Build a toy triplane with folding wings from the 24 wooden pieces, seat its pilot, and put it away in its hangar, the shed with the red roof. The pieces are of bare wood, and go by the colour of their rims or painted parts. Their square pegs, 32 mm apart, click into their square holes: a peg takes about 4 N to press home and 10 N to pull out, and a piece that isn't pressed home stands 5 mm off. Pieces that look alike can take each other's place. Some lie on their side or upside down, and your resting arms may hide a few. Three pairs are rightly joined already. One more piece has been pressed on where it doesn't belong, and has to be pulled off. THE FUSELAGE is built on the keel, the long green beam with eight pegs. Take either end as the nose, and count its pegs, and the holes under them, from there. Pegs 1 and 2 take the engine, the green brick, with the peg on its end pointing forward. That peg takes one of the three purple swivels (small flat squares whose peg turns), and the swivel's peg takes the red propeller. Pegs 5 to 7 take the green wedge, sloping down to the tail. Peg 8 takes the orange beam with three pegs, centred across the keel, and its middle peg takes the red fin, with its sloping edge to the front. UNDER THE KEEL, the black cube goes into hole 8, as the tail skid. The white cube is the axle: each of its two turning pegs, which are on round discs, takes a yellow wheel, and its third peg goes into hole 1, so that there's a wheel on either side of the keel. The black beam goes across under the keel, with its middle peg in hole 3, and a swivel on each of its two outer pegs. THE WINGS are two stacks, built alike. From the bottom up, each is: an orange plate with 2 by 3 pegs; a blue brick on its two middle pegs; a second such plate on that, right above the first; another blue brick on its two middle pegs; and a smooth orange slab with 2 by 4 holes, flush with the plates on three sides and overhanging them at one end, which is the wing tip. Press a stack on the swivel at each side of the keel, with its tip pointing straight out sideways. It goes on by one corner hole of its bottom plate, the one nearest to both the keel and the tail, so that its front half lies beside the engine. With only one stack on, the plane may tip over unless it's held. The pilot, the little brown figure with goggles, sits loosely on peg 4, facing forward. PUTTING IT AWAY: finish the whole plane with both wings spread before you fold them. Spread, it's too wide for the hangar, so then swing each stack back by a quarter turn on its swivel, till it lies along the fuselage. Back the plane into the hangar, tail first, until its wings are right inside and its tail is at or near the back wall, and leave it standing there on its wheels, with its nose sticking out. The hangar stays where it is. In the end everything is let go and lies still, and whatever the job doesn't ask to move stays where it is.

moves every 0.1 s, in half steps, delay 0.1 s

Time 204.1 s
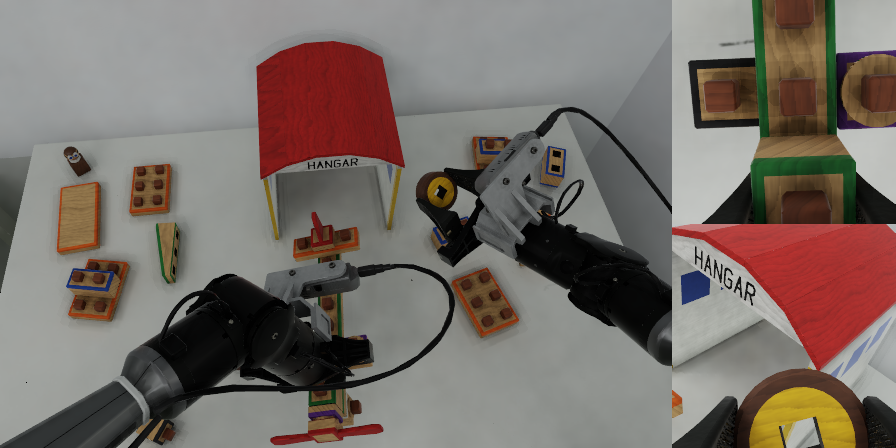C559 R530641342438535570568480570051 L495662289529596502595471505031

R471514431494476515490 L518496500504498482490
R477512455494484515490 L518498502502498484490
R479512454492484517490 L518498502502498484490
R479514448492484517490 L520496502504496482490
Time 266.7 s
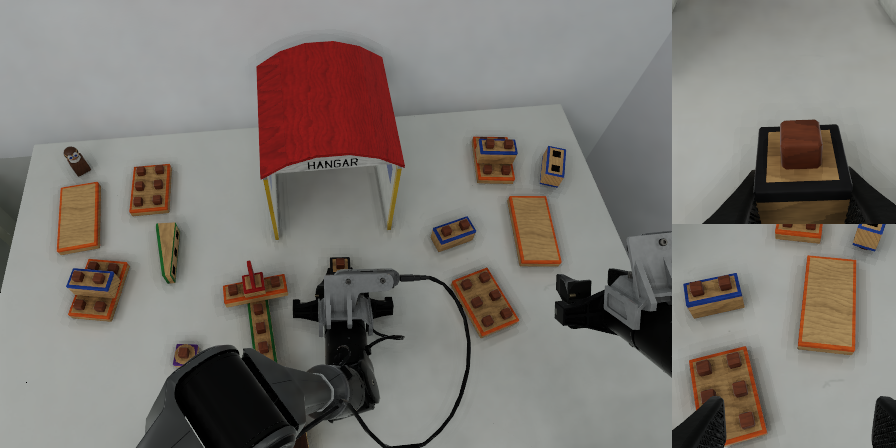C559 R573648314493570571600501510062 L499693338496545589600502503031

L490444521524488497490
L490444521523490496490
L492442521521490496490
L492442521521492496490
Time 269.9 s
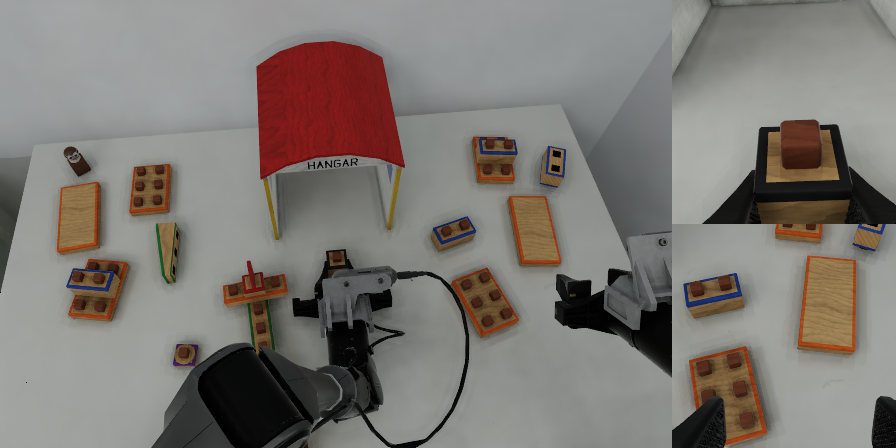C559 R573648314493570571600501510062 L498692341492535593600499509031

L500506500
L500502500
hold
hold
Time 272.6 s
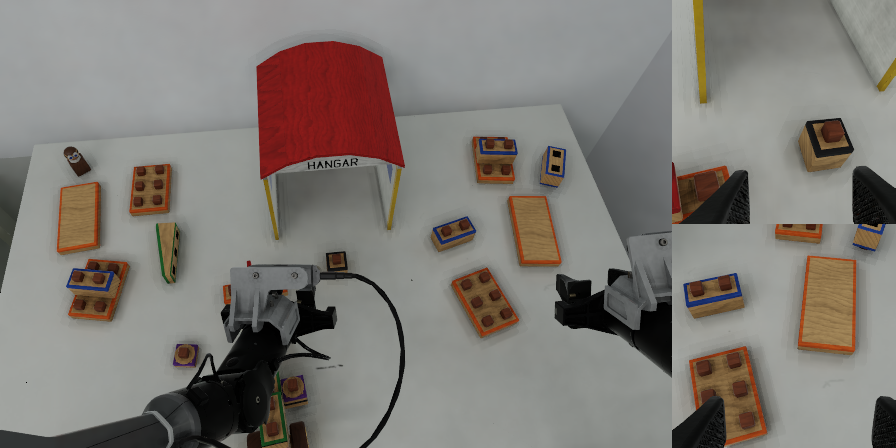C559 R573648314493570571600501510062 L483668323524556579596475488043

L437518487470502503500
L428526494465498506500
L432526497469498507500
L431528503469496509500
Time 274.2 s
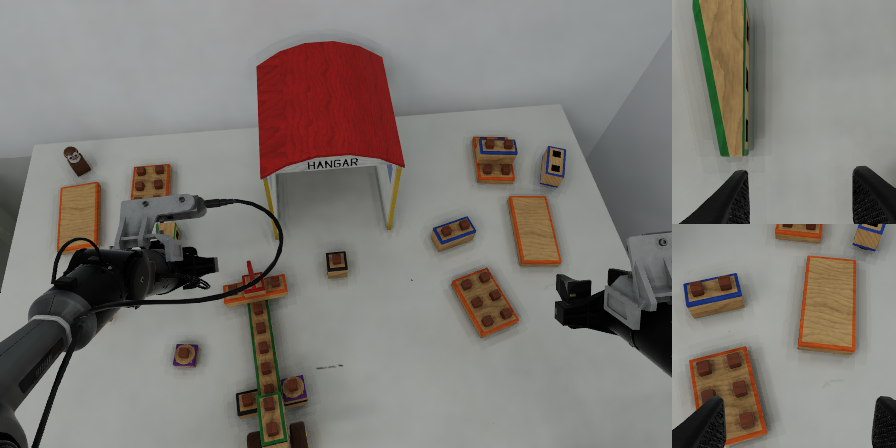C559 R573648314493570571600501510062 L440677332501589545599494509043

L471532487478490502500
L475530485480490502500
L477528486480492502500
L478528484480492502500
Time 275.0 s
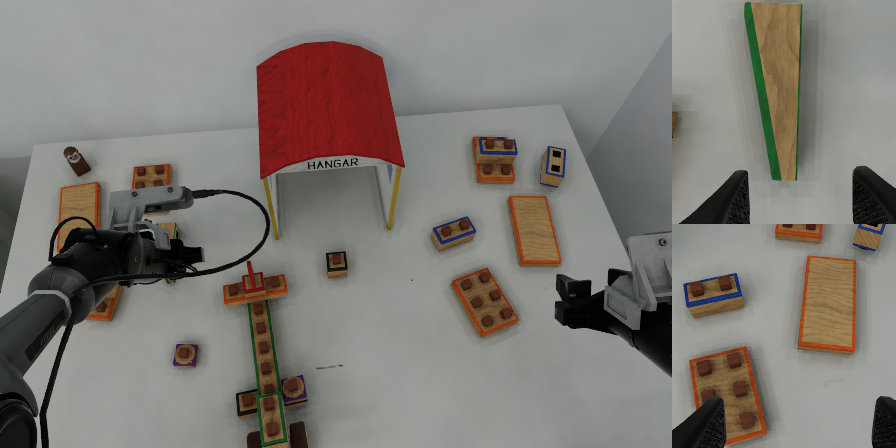C559 R573648314493570571600501510062 L434679336496592540599499514043

L493522475484494498500
L493522475484494498500
L495520475484494498500
L495520475484494498500
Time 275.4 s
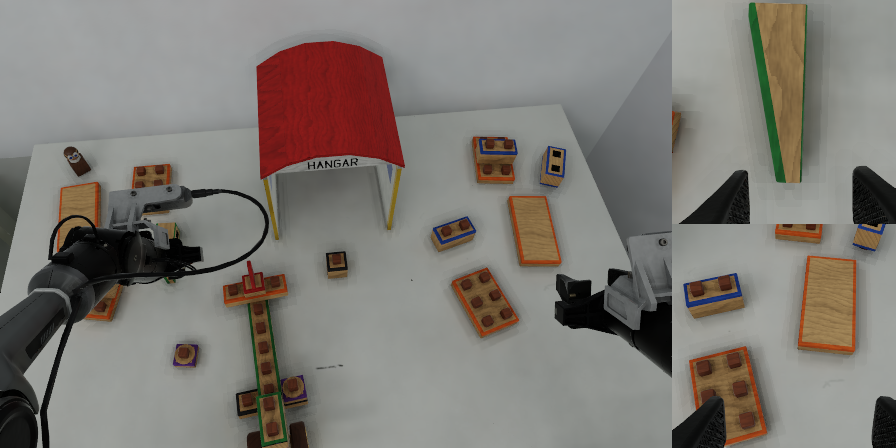C559 R573648314493570571600501510062 L434680335495592539599499514043

L494518479488496499500
L497512488492496497500
L499506494
L503504494
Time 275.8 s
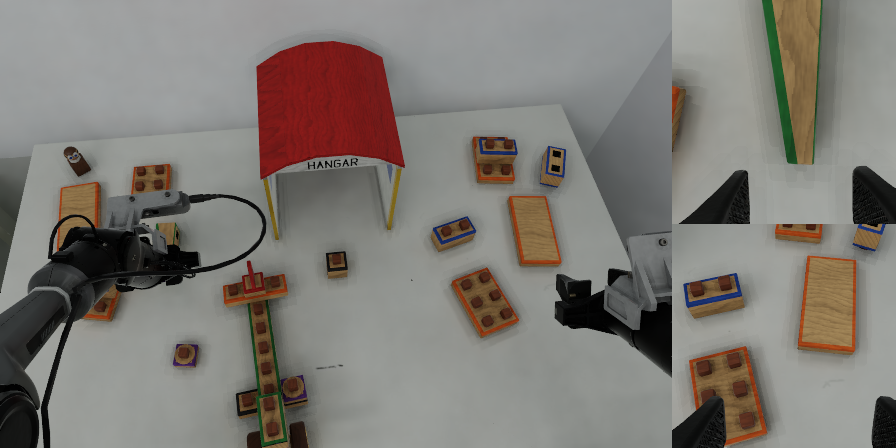C559 R573648314493570571600501510062 L433682333495594534599500516043

hold
hold
hold
L499518506
L499534512
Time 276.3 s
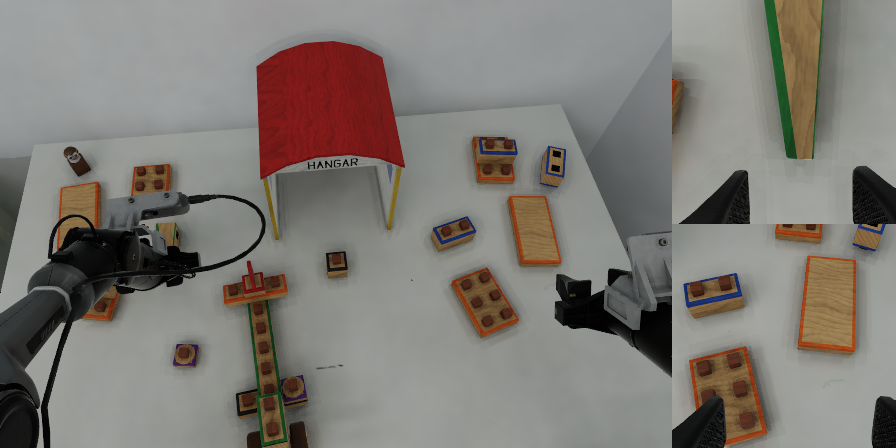C559 R573648314493570571600501510062 L433682333495594533599499517043

L499536514
L498532516
L498524516
L496522516
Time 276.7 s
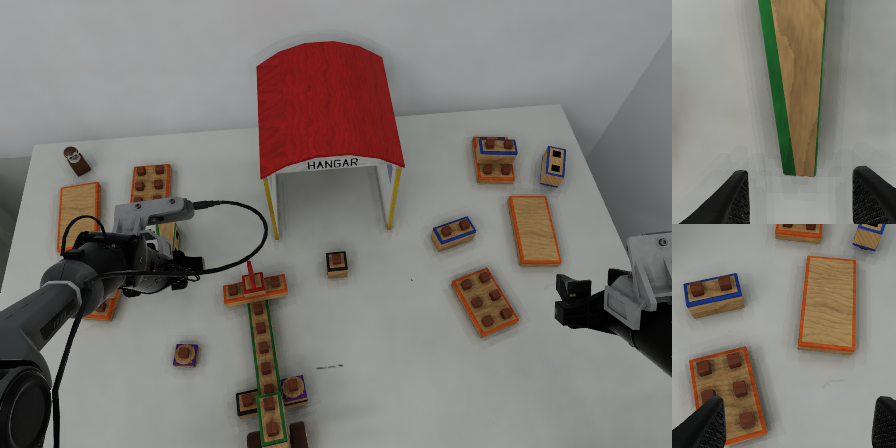C559 R573648314493570571600501510062 L433688334495595531599499517043

L496516516
L496514516
L497506514
L497506512
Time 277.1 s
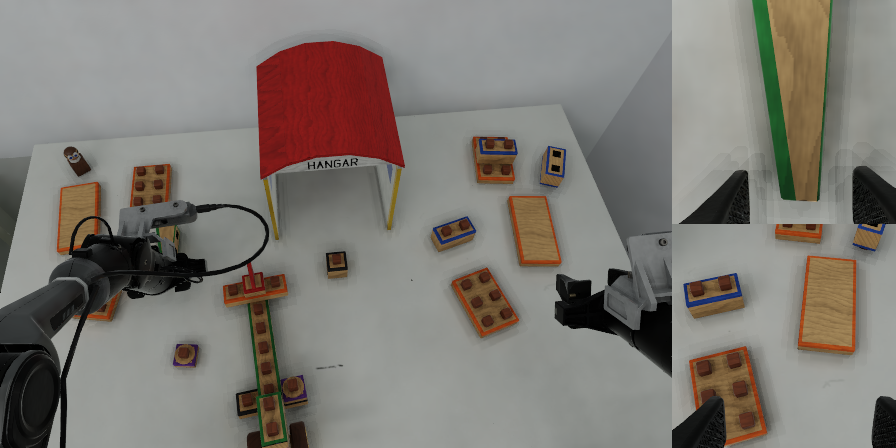C559 R573648314493570571600501510062 L433692335496595531599499517043

L497506514
L497508514
L497504512
L497498510
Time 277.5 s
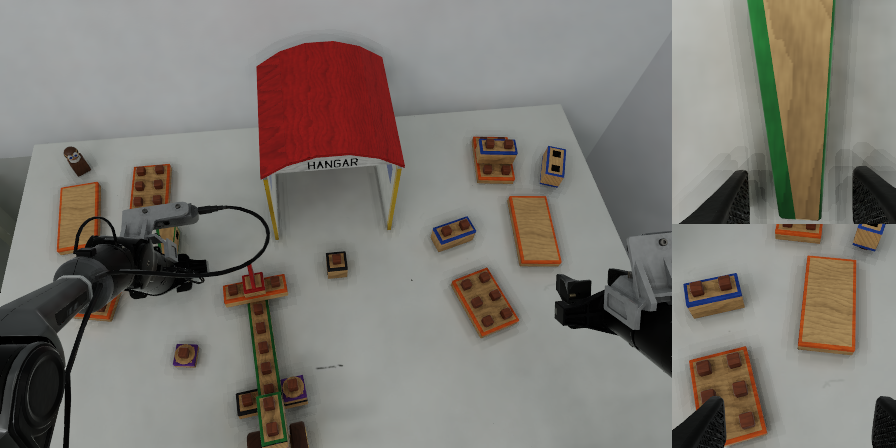C559 R573648314493570571600501510062 L433694335496595531599499516043

L497494508
L497494508
L497494508
L498496504
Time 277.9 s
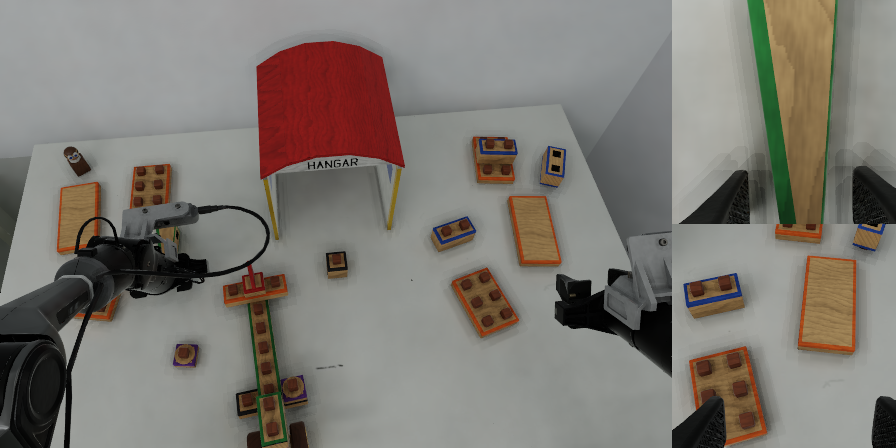C559 R573648314493570571600501510062 L433694336496595532599499517043

L498496502
hold
hold
L500498500500500500460
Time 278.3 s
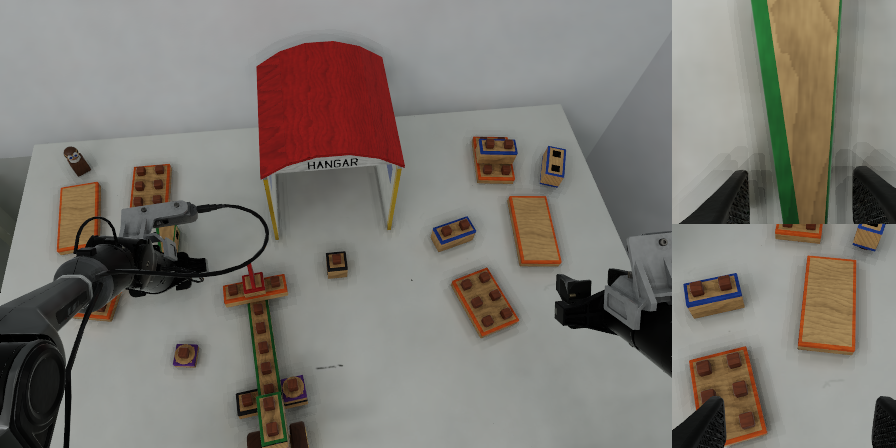C559 R573648314493570571600501510062 L432694337495594533599499517043

L500498500500500500460
L500498500500500500471
L500498500500500500486
L500498500500500500486
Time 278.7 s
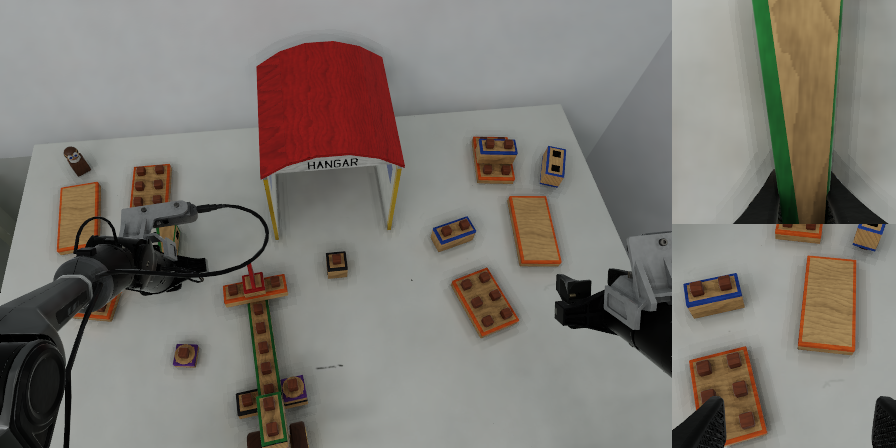C559 R573648314493570571600501510062 L432694337495594533599499517015

L500498500500500500486
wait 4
R469492505500492504487 L500480502502502502490
R439484508499482508487 L498460504504504504490
R425480510499478512493 L498450504504506504490
R419478510497478512500 L495456508507512507490
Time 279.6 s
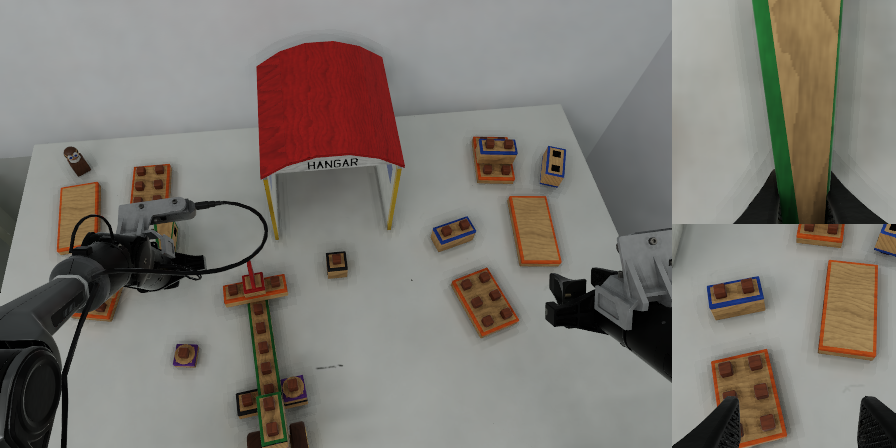C559 R568647314487569571599503515050 L432690337495594534599500516015

R413480505493476511500 L495464510511516511490
R413482503493478511500 L493470511513518513490
R414482495493478511500 L493474513514522516490
R412482491491478511500 L495476514516526516490
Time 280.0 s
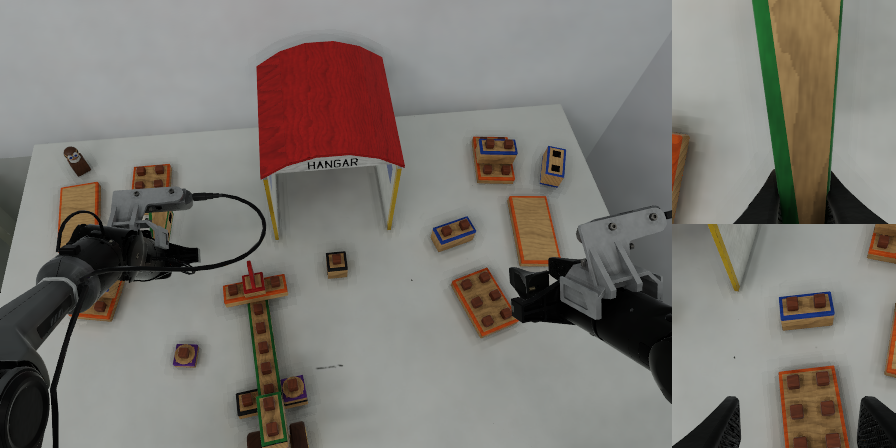C559 R554643315473569568595509528050 L430684339492592540599504510015

R417484487491478511500 L497480514518526516490
R415484483491478511500 L498478516518526516490
R414484477491478509500 L500476516520526516490
R416484475491480509500 L500476516518526516490
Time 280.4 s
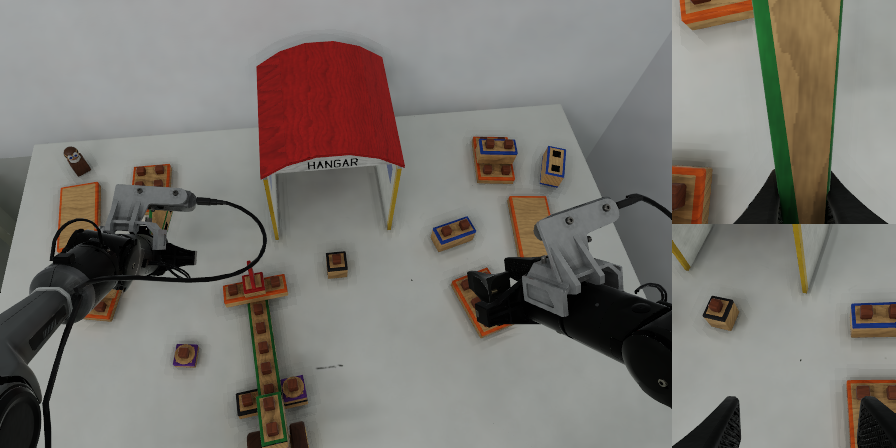C559 R541641313461569561590516540050 L430680341491587548599512498015

R419484469489480509500 L504474517520528516490
R419484465489480507500 L506472517520530516490
R423484464491480507500 L508472515520528516490
R424484458491480507500 L512472515520528516490
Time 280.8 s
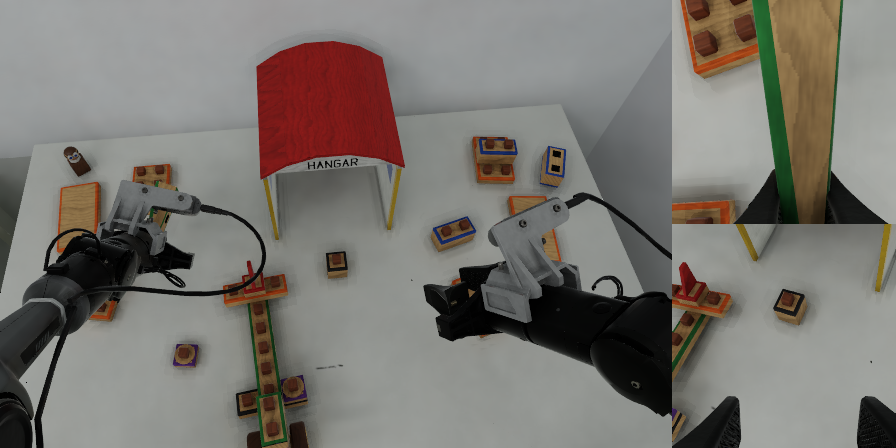C559 R527639308451570552584523549050 L429676343491581557597521485015

R424484454491480507500 L515472514521528514490
R428484454491480505500 L519472514521528512490
R431484451489480505500 L523472512521530512490
R431484445489480505500 L523470510521530514490
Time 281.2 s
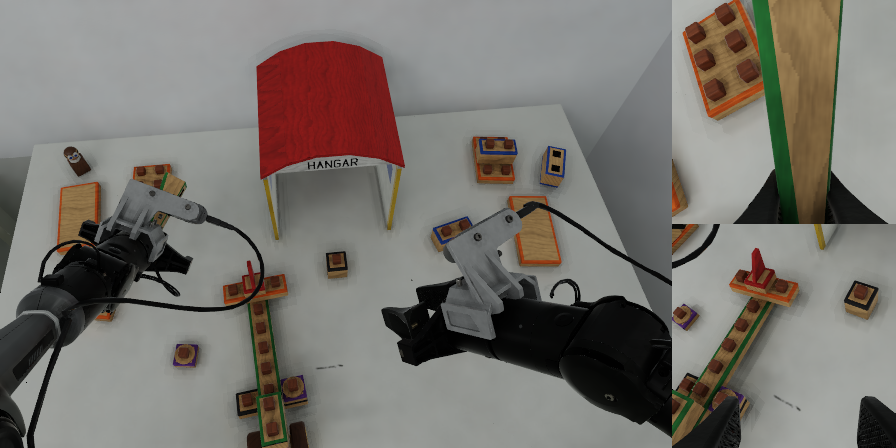C559 R515637301443570543577528557050 L430672344493575566591531474015

R433484445489480505500 L523470508519530514490
R436484439489480505500 L525470509521530512490
R438484435489480505500 L529470507521530512490
R443484434489480505500 L532470505521530510490
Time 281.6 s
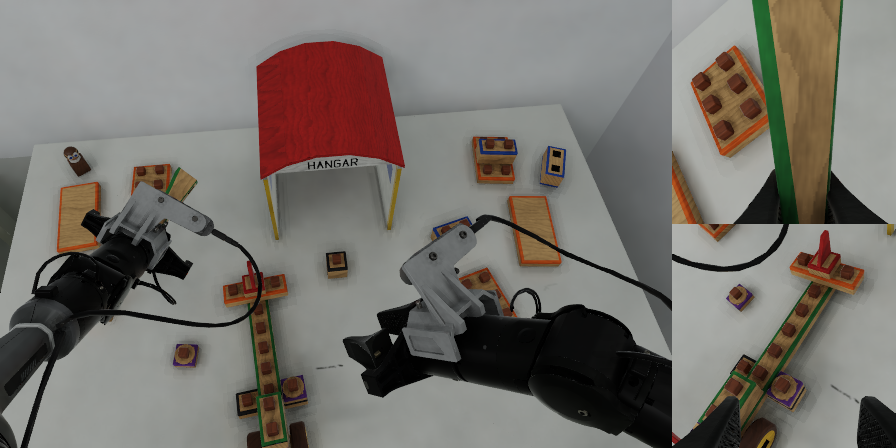C559 R504636292437570533570533564050 L433668345498569572584541464015

R463486454492488503500 L538468502523534512490
R481490474496494502500 L544464501525538515490
R495490489 L551462495527542515490
R499490494 L555460492527544515490
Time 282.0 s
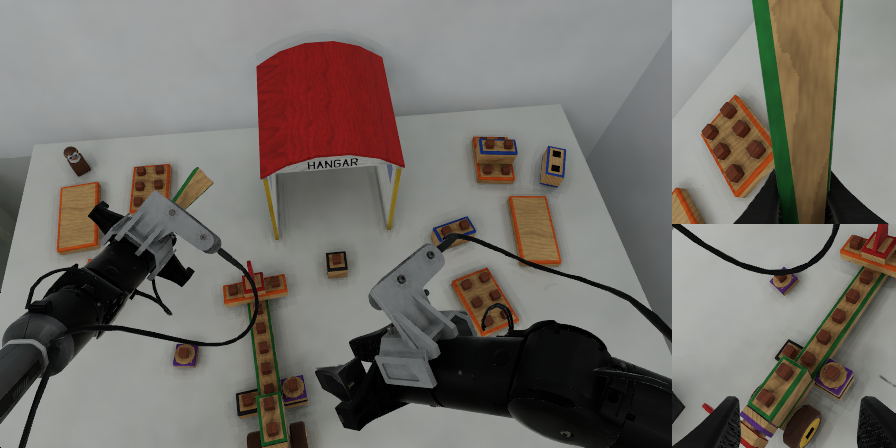C559 R499635286434571526565537567050 L437663344506562579572552454015

R498490496 L560462486527546515490
R498490496 L562464482527546513490
R500492496 L565466477525546513490
R500496498 L567468473525546511490
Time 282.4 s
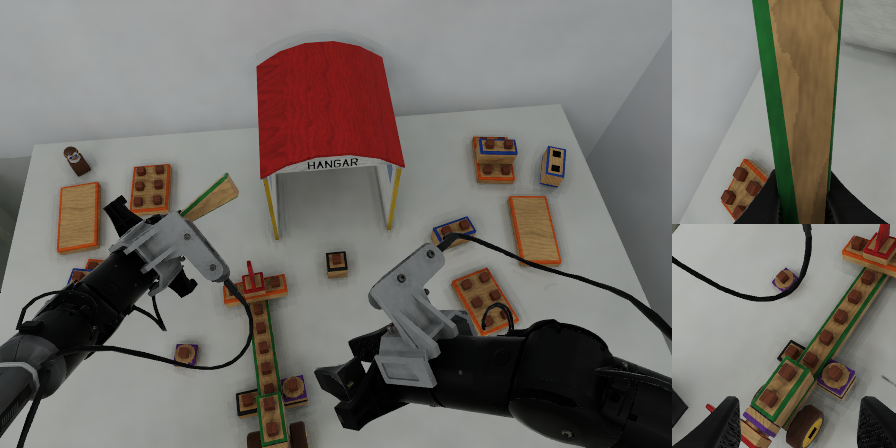C559 R498634286434570526565537567050 L445657342519553583554565446015

L568470465523546508490
L568474461523546508490
L569476455521546506490
L569478451521546506490
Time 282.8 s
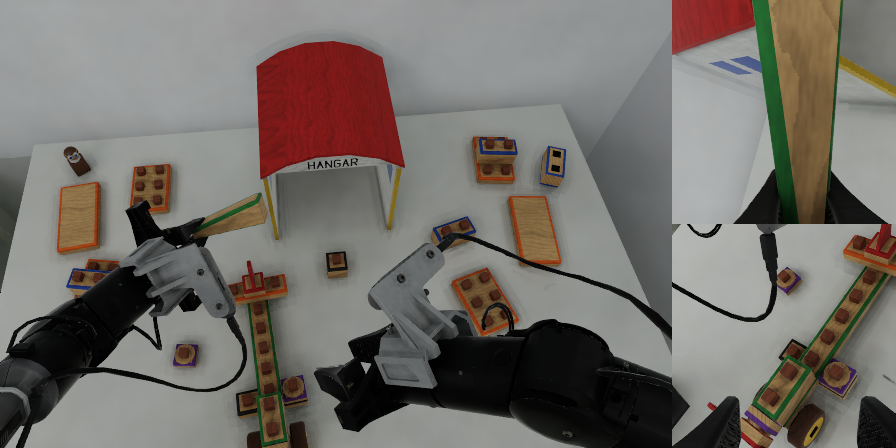C559 R498634285434571525565537567050 L454653336536545582533576444015

L570482445520546504490
L569484441518546504490
L567488435518546502490
L566490430516546500490
